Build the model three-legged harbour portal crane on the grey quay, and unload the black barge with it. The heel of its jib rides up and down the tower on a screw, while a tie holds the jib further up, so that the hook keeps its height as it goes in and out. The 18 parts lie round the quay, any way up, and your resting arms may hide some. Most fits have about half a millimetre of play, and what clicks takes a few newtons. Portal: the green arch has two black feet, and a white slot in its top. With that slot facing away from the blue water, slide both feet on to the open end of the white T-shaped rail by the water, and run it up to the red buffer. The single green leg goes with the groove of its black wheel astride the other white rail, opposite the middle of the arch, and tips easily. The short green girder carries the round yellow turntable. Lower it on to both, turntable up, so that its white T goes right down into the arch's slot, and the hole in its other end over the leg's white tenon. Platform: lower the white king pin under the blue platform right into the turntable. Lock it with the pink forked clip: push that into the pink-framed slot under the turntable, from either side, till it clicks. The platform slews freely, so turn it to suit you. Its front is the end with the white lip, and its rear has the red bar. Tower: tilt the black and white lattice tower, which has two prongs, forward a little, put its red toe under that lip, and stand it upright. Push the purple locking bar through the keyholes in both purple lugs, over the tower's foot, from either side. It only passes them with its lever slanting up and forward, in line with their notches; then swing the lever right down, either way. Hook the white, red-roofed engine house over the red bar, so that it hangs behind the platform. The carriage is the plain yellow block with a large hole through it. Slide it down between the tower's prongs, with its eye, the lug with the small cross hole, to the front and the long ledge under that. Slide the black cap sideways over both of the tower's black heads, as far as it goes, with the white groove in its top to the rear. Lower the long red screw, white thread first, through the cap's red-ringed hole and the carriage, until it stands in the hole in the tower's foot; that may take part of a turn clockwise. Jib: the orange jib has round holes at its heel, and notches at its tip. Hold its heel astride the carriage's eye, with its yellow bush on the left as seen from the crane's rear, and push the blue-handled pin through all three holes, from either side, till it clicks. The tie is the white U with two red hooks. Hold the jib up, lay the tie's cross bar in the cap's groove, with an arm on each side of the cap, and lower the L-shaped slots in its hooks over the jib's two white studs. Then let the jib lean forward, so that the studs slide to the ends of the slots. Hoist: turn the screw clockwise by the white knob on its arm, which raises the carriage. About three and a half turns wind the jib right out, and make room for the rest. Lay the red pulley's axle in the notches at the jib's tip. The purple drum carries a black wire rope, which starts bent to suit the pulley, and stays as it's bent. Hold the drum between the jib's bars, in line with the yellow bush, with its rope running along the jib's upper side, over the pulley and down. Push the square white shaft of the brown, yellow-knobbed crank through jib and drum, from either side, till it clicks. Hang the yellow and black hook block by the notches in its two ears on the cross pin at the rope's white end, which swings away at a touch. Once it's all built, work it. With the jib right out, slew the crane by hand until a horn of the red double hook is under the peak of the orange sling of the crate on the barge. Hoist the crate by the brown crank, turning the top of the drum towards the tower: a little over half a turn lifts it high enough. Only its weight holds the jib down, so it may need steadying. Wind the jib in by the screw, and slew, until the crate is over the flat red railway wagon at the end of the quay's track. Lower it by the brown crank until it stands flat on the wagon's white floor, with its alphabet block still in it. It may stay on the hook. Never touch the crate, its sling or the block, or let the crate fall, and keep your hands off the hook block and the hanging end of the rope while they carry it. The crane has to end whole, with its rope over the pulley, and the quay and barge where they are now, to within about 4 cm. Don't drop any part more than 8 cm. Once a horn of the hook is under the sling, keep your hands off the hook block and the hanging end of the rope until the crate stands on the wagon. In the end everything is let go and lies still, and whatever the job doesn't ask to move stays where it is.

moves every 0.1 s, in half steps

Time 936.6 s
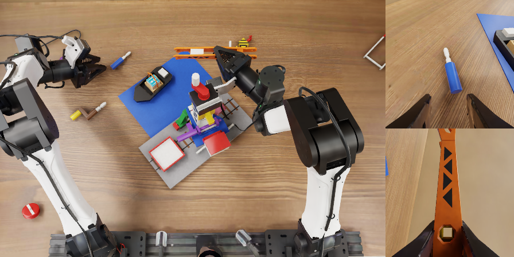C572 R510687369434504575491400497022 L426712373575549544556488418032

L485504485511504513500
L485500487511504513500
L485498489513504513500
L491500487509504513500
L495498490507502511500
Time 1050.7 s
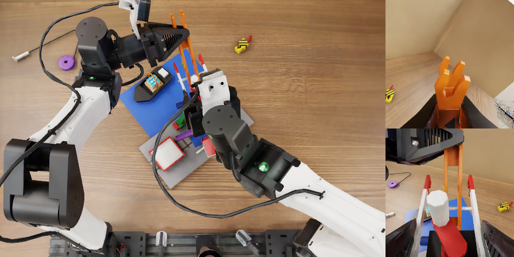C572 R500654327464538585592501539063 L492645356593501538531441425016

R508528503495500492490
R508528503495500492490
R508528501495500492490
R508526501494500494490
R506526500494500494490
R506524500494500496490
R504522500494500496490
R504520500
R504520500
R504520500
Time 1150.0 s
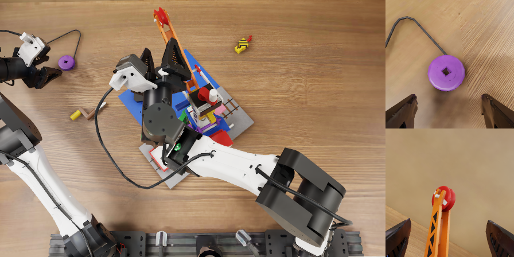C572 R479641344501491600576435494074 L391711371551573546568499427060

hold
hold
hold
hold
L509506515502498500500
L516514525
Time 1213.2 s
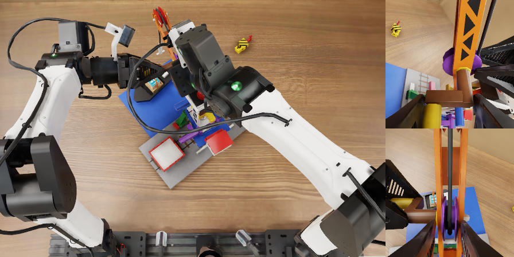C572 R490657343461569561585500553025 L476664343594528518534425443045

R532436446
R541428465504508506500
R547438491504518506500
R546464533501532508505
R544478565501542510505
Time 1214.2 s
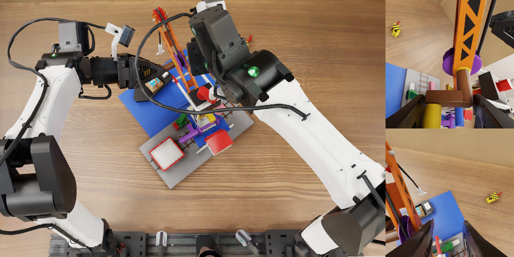C572 R503648351478567571597504526031 L476664343594528518534425443045

R549502572501542508507
R546502561502536506500
R554510562502540506500
R560512564503542508500
R552508554506536506500
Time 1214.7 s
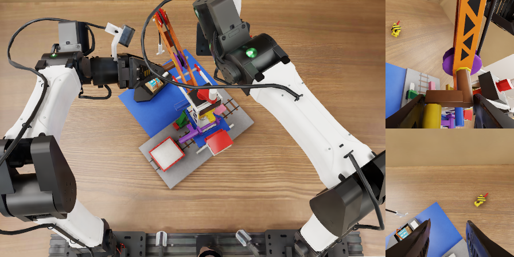C572 R511650362493566575600507503036 L476664343594528518534425443045

R556516558506540506506
R556518564508542507506
R548516558508536507500
R554526558506540504500
R554530562508542505500
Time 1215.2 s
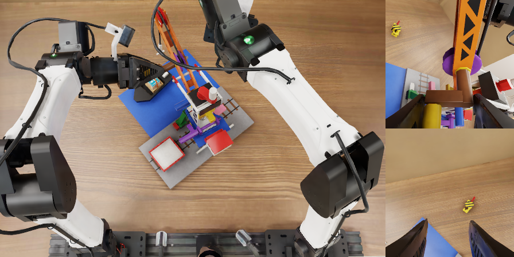C572 R518654371508564577598509482041 L476664343594528518534425443045

R548524556508538505500
R548540556506540502500
R546544557506542502500
R544544553506538502500
R545558547502538498500
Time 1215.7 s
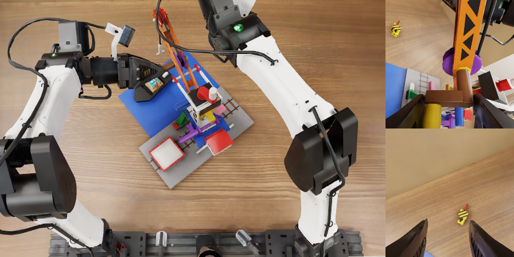C572 R524664381524562575592511462041 L476664343594528518534425443045

R543564545502538496500
R539570547502540496500
R533580540500538494506
R530584534502536494506
R526584530503532492500
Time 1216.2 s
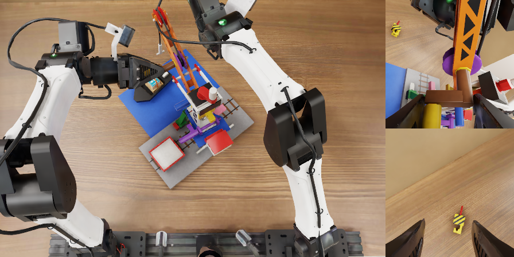C572 R526680388540562567583506444046 L476664343594528518534425443045

R523554520502524494500
R523554516505522492500
R521558516507524492500
R521572514505524490500
R520568507503520490500
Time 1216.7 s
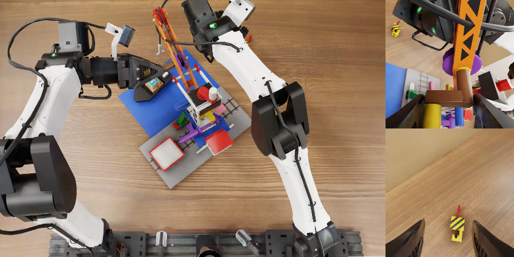C572 R528693390551560562576503435046 L476664343594528518534425443045

R520562503503518490500
R518544503505516490500
R518536505507514492500
R516536503505512492500
R514534501503510492500
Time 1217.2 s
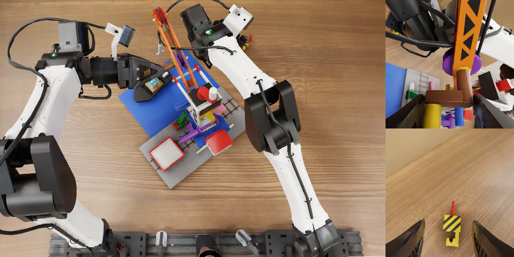C572 R530701390558557558571501429046 L476664343594528518534425443045

R512530503503510492500
R510528503502508494500
R510526501502508494500
R510526501502508494500
R508526501502508494500
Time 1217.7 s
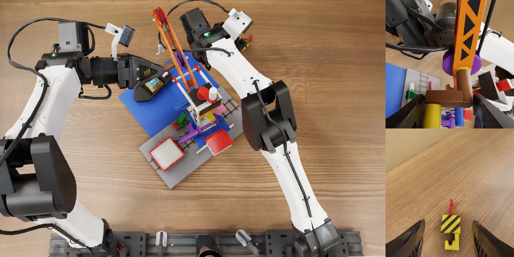C572 R531705391561555557568500427046 L476664343594528518534425443045

R508524499500506494500
R506518498500504494500
R506512500
R504510500
R504510500
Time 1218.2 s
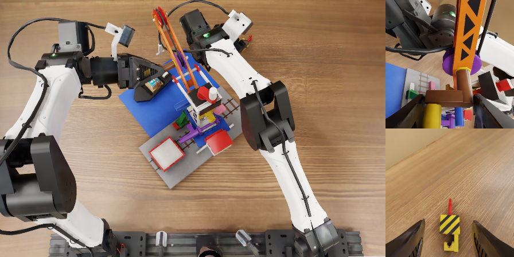C572 R532706391562554557567500426046 L476664343594528518534425443045

R504512498
R504512498
R502508498
hold
hold
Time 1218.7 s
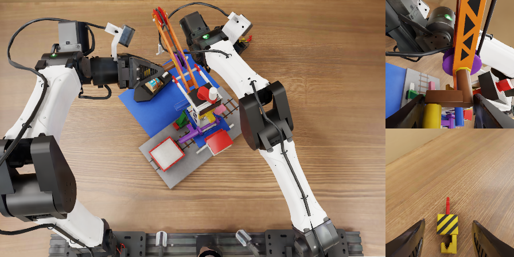C572 R532708391564553556567498425046 L476664343594528518534425443045

hold
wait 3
R504516504
R508532507500502500500
R509542509
R515542511
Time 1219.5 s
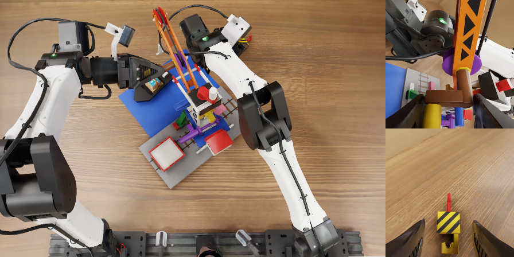C572 R532712391564553555567498425046 L476664343594528518534425443045

R519530515
R517516517
R519508515
R525510516
R529512516
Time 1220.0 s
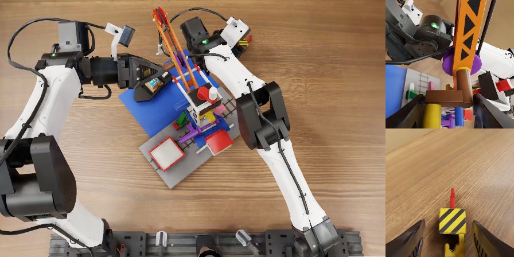C572 R532714393564553556567499425046 L476664343594528518534425443045

R529514518
R531516516
R525514512
R519510509
R516508507
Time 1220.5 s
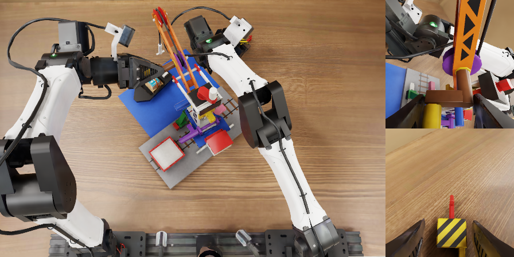C572 R534715394564552556566499425046 L476664343594528518534425443045

R516508507
R516508507
R516508507
R514508505
R508508503
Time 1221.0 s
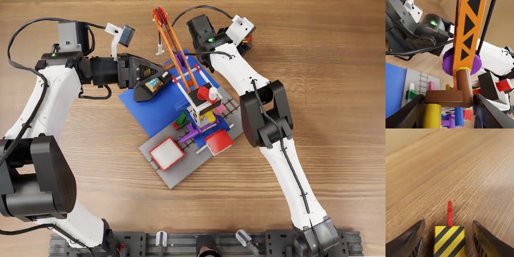C572 R536715395564552556566499425046 L476664343594528518534425443045

R502508500
R498508498
R498506498
R498506498
R500504496
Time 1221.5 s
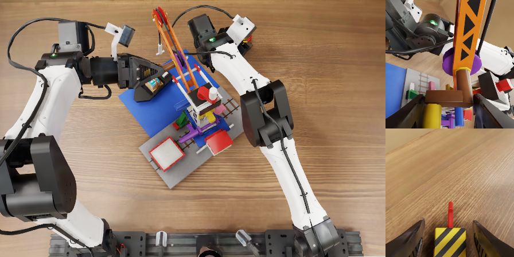C572 R536716395564553556566499425046 L476664343594528518534425443045

R500504498
hold
hold
R500500498500502500460
R500500498500502500460
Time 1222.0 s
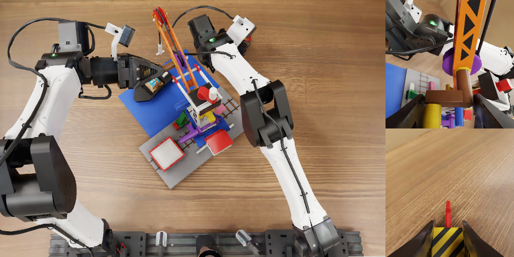C572 R536716395564553555566499425026 L476664343594528518534425443045

R498500500502502500475
R498498500502500500475
R498500500502500500475
R500482500
R500464498
R500448500
R498430502
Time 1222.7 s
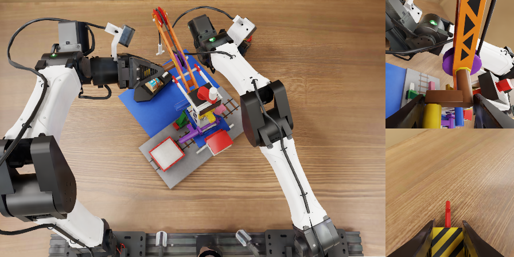C572 R537716394565554554566495425026 L476664343594528518534425443045

R496430506506500502490
R493434514512500505490
R493440514514500505490
R493442512512500505490
R493444512512500505490
R493444512512500505490
R493444512512500505490
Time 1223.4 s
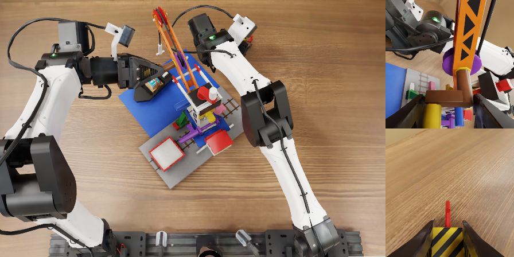C572 R537715393565554553566494425026 L476664343594528518534425443045

R493444512512500505490
R493452510510500505490
R498468506506500502490
R500492502
R500510498
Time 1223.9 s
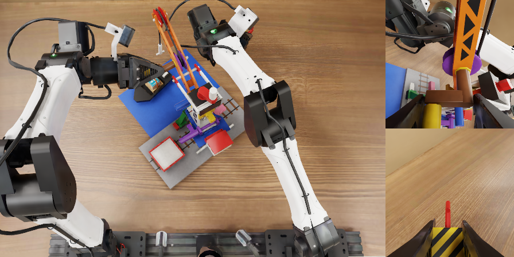C572 R536706395564553556566500425026 L476664343594528518534425443045

R500514496
R502516496
R502516496
R502516496
R502516496
R502514498
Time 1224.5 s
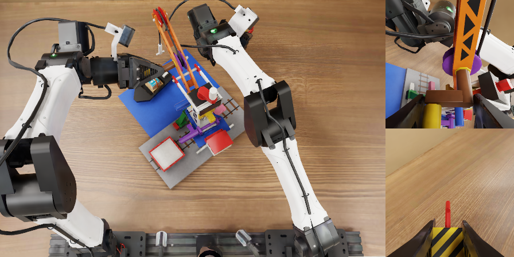C572 R536706395564553556566500425026 L476664343594528518534425443045

R502514498
R500514498
R500514498 L496500498500498500490
R500514498 L492500497500494500490
R502512498 L489500491500488500490
R502512498 L487502487498484500490
R502510498 L483502479492476499490
R500506498 L480504477488472497490
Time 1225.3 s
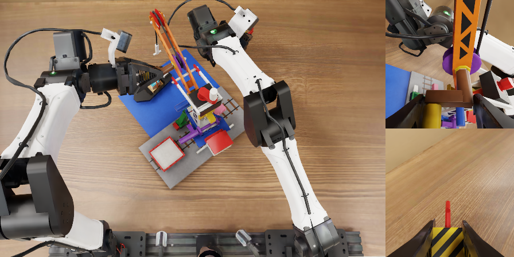C572 R536707395564553556566499425026 L475663341592528527539429441045

R500504500 L478506470484466497490
L476508468482462495490
L478510466482458495490
L482510467482458495490
R500494500 L482512469482456495490
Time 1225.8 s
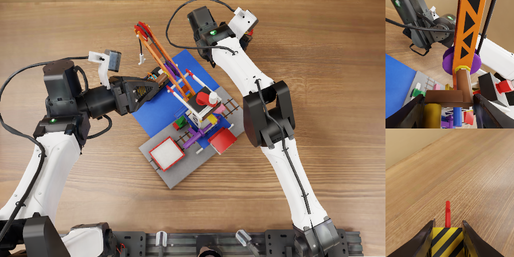C572 R536709395564553555566498425026 L472663332584527548551429451045

R500494500 L486512475484458495490
R500494500 L487512487486468495490
R500494500 L491512491488472495490
R500494500 L492512493490476497490
R500494500 L493510489494476498490
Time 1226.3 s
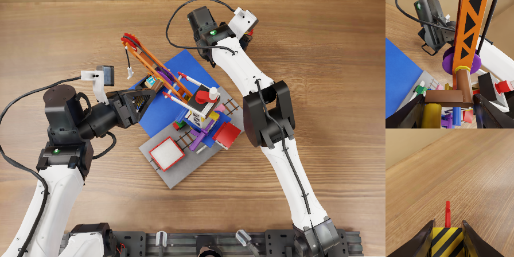C572 R536709395564553555566498425026 L470663328574528561558427464045

R500494500 L494508496494482498490
R500494500 L494508496494482498490
R500496500 L496508494496482498490
R500496500 L496508494496484498490
R500494500 L496508498496486500490
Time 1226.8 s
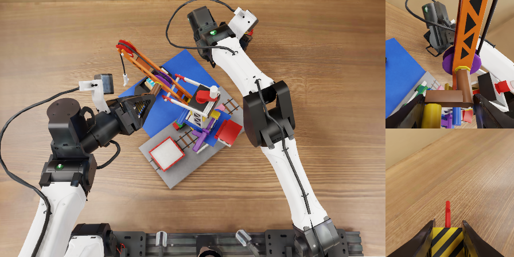C572 R536709395564553555566498425026 L470663325568529568561426470045

R500496500 L496508500496488500490
R500496500 L496508502498490500490
R500496500 L496508502498492500490
R500496500 L496508504498494500490
R500496500 L496508506
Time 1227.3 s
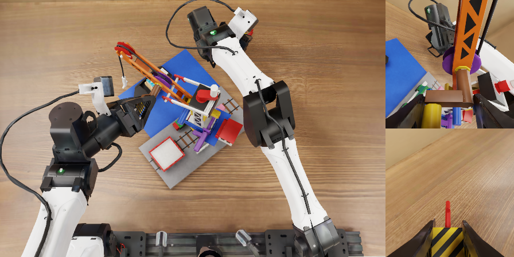C572 R536709395564553555566498425026 L470663324566529569561426472045

R502496500 L498508506
R500496500 L498508506
R500496500 L496508506
R500494502 L496508504
R500494502 L498506504
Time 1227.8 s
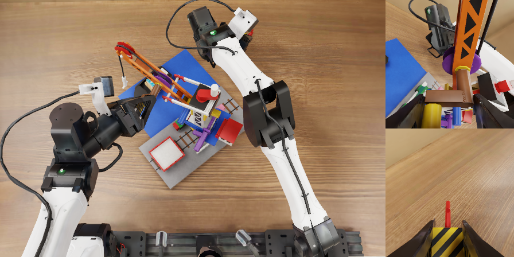C572 R537709395564553555566498425026 L470663324566528570561426473045

R500494502 L498506504
R500494502 L498506502
R500496502 L498506502
R500496502 L498504502
R500496502 L498504502
R498496500 L498504502
R498496500 L498504502
R500496502
R500496502
R500496502
R500496502
R500496500
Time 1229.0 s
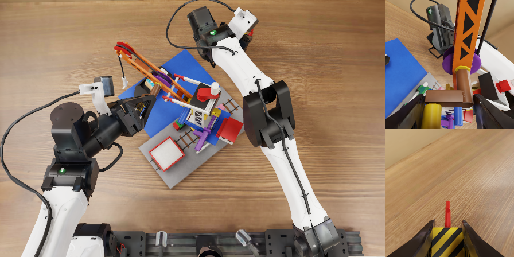C572 R537709395564553555566498425026 L470664325565529570561426473045

R498496500 L500500500500500500514
R498496500 L502498500500500500510
R500496502 L502498500500500500508
R500496502 L504496496
L504496496
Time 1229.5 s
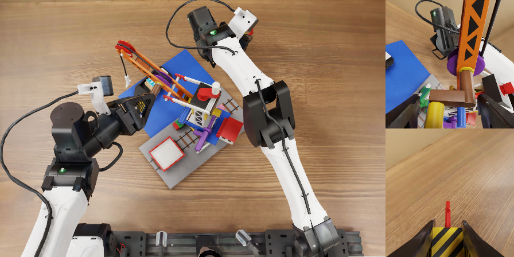C572 R536708395564553555566498425026 L469664325563530572563426475054

L506496494
L506496494
L506496494
L506496494
L506496496
L504496496
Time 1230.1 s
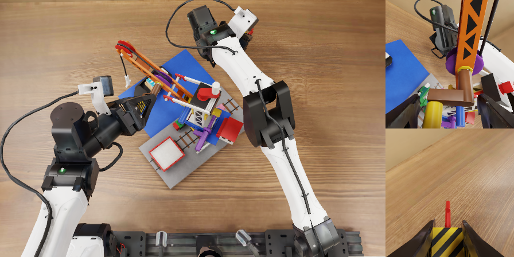C572 R536708395564553555566498425026 L470664325564529571562426475054

L502496496
L502496498
hold
hold
R496472500500496500490 L492494493
R492442499500492500490 L487494487
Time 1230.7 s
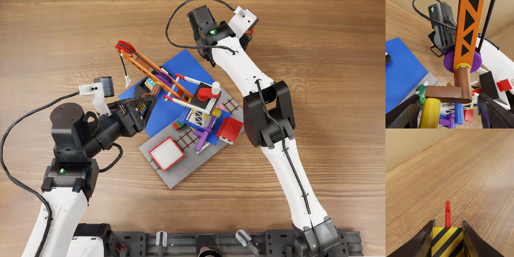C572 R536707395564553556566499425026 L470664324565529570561425474054

R488416499502488500490 L481490483
R490428497500488500490 L483492489
R476436494498484502490 L475490480
R463452491494478504490 L468490472
R449456488492472505490 L462482465506502502500
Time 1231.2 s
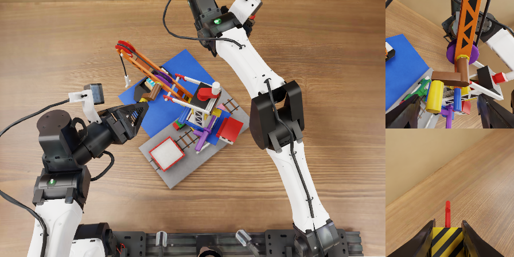C572 R535689395560551562571502430026 L465663319564530570561424477054

R451470490492474505490 L476482476508504503500
R449460486494472506490 L474480494511500511500
R449456484494470506490 L465480510513494517500
R445450480494466506490 L452472521516490523500
R453462485496472506490 L460464521517492519500
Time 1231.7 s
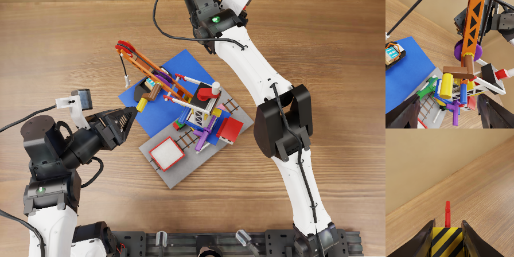C572 R527677394548553570581505441026 L459662317561532573565428477054

R451460481496470504490 L460468529516490523500
R451462479494468504490 L453472535514486527500
R446456474494464504490 L445472542516482531500
R453466481496470504490 L451478537512484527500
R450462476498470504490 L447480534510484527500
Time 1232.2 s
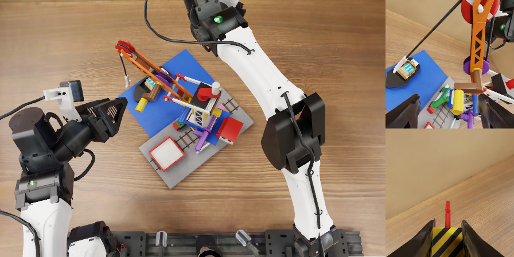C572 R521664390536552577588508454026 L453659321553535577574437477054

R448464470498466502490 L441480538510482529500
R442458466498462502490 L435472542514480533500
R450470472498468502490 L448476532512484529500
R444470474500468504490 L444478532510482531500
R436474473502464506490 L437478534508482533500
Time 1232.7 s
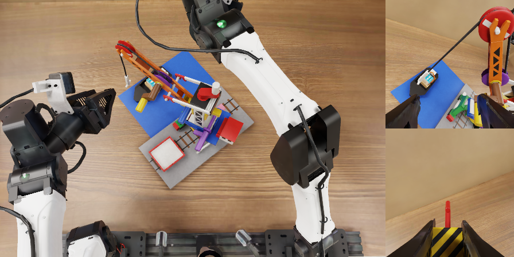C572 R514652385522549584594512468026 L446657326542538582584449481054

R426474469502460506490 L429476537508480535500
R416470466501458508490 L423476537507480539500
R410468468503456510490 L421476535507478541500
R412474470503458510490 L424476533505480538500
R410480468503458508490 L420476530503480538500
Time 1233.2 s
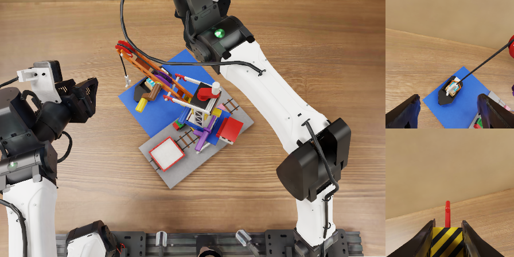C572 R501642381502544590597520489026 L435655331526543586593467488054

R408482465505458508490 L418476528503480540500
R410482464505458508490 L420476526503480540500
R413478458505458508490 L418478524501482540500
R413474456507456509490 L414478522499480540500
R415472454507458509490 L416478520497482540500
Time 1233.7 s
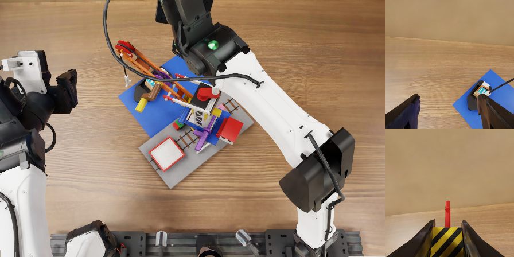C572 R488633375481536591596527510026 L423653335509548587599486497054

R415472448507456509490 L417478518497482540500
R418472444510456507490 L415478516495482542500
R420474444510456507490 L415480514493482540500
R420478436508456503490 L413478510493482540500
R421484430508454501490 L411478510491482539500
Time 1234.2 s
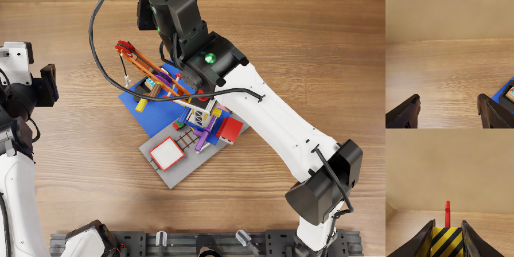C572 R476624366461527588590531531026 L411651337493551585600507505054

R421488428508454501490 L415478506491482539500
R421496422506452496490 L413478506489484539500
R422504418505452492490 L410480502487482539500
R425510421503454492490 L414480502487484537500
R428516415503452490490 L436484499490488529500
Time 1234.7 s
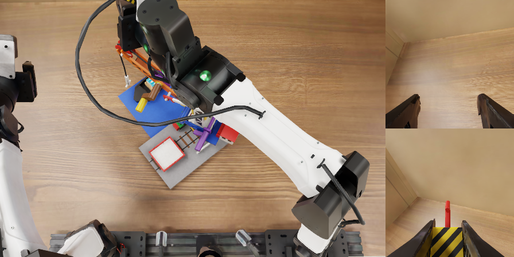C572 R465620353443523579581528551026 L399650338477554581596526510054

R432524411501452488490 L456486499495490520500
R438526413501454486490 L468486500497492514500
R440530410499452486490 L472486502499492510500
R445536404499452486490 L474486502499494508500
R448540406499454486490 L476486502500494506500
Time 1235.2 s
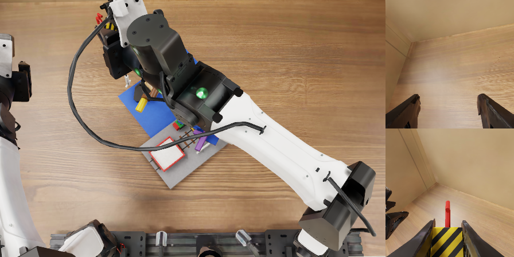C572 R456621339429527565570522568026 L396649338472554579594532511054

R446548406497454486490 L482490501500496504500
R446556406495454486490 L490496501
R445562404493454483490 L494500500
R457552427493464487490
R459556431491468489490
